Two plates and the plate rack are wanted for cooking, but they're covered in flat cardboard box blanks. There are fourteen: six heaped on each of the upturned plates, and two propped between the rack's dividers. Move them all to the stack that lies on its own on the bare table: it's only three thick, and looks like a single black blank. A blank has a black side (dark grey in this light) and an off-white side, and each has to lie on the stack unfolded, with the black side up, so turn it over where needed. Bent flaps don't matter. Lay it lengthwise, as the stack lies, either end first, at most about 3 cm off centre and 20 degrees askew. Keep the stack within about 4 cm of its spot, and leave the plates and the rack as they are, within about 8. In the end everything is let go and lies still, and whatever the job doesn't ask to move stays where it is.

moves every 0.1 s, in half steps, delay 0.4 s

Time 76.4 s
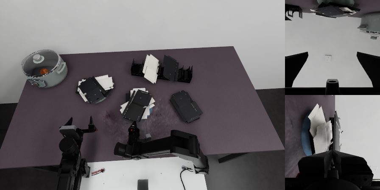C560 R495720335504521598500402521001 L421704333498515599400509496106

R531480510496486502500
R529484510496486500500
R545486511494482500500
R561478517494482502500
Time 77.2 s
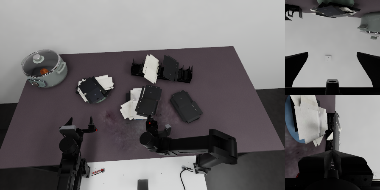C560 R516711340490527596498404527001 L421704333498515599400509496106

R533492509496484500500
R534498507496482498500
R547496510494480500500
R553492512494480502500
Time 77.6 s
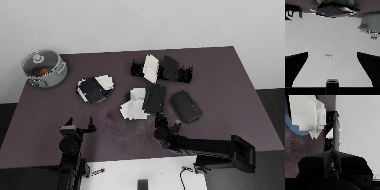C560 R527707343483529594498404529001 L421704333498515599400509496106

R551498510494478500500
R555502510494476500500
R532500504496480500500
R526500502496480500500
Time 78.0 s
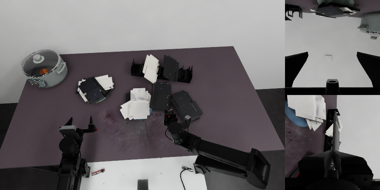C560 R538706345476532592496405531001 L421704333498515599400509496106

R540500505496478502500
R554500506496478502500
R546502503496474500500
R546502505496474500500
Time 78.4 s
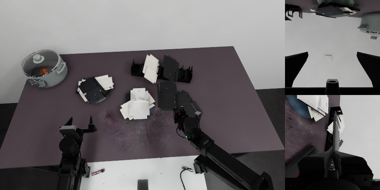C560 R548707347468536588492407535001 L421704333498515599400509496106

R550496508500474502500
R554494508502472502500
R556496508502472502500
R542494505502474502500
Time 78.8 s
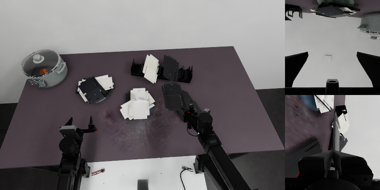C560 R561710350462541583490409540001 L421704333498515599400509496106

R544494505504476502500
R552498508506476502500
R548498508506480502500
R546504507508480503500
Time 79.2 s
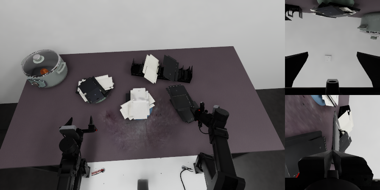C560 R574712352452544576487411543001 L421704333498515599400509496106

R552512508508480505500
R536508505506484502500
R516524497508488503500
R508536497510492505500
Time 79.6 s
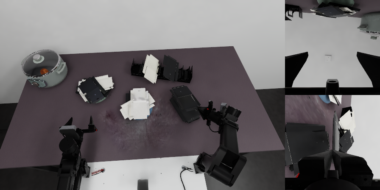C560 R585714353444544571485411543000 L421704333498515599400509496106

R508534497508494505500
R504524498510496503500
R500522498510496503500
R500522498510498503500
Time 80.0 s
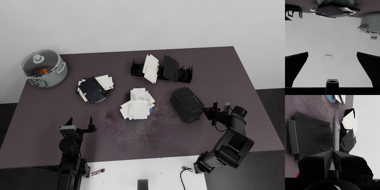C560 R591722353440543567484411543000 L421704333498515599400509496106

R500510500508498503500
R500506502508498503500
R500508502506498502500
R500510500506498502500
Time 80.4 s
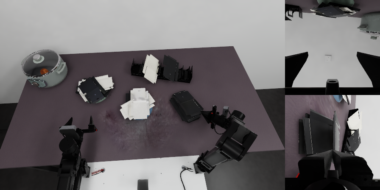C560 R592729352439543567484411542000 L421704333498515599400509496106

R500508500506498502500
R500508500
R498508500
R498506500
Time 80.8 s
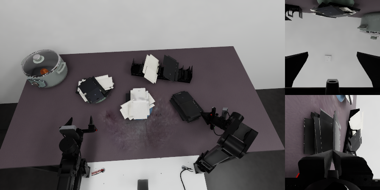C560 R592732351439542567483410541000 L421704333498515599400509496106

hold
R498496500
R498494500
R498494502
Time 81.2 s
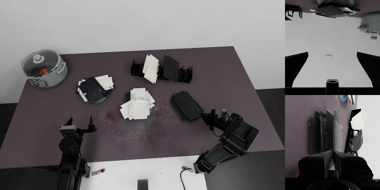C560 R593734351439542567483410540000 L421704333498515599400509496106

R498494502
R498494502
R498494502
R500496502
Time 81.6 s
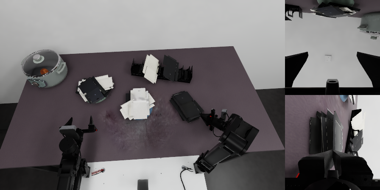C560 R593735351439542567483410540000 L421704333498515599400509496106

R500496502
hold
hold
hold
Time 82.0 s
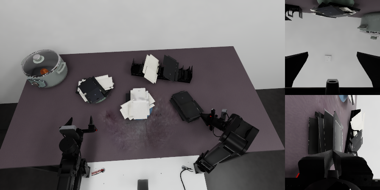C560 R592734351438541567483410539000 L421704333498515599400509496106

hold
hold
R500498500494500498540
R500498500488500495540
